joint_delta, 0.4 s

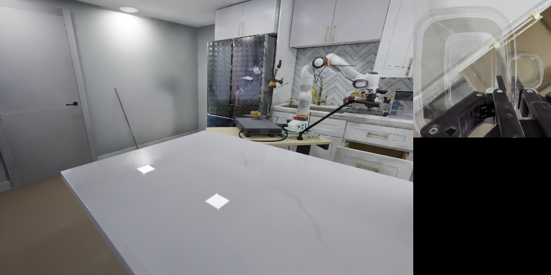R joints -31 -5 -1 -132 23 137 131, 490 -255 89, 31 12 -94, 4 -99 -11, 14. Camera -1255 -1826 404, 13 94 -31, 99 -14 0

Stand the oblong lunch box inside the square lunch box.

R452639439617495429378487
